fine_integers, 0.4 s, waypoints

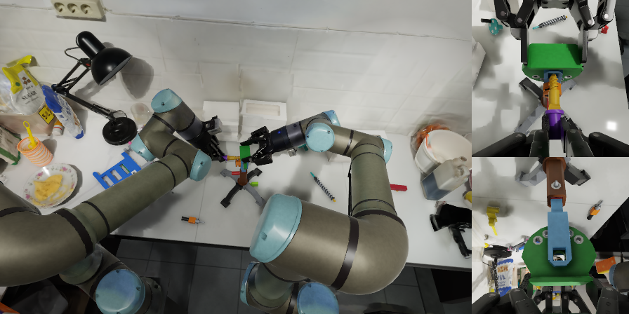R 459 -47 259, -9 86 -50, -100 -10 1, 64. L 450 33 234, 2 -49 -87, -100 -9 3, 15. Camera -96 -38 1053, 56 2 -83, 6 -100 2
45863,-4738,25904,-16734,15298,9721,6408,44983,3270,23381,20294,-18328,4961,1507

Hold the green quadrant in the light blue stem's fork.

45866,-4738,25890,-16743,15296,9738,2364,45072,2797,23390,20295,-18335,4955,0
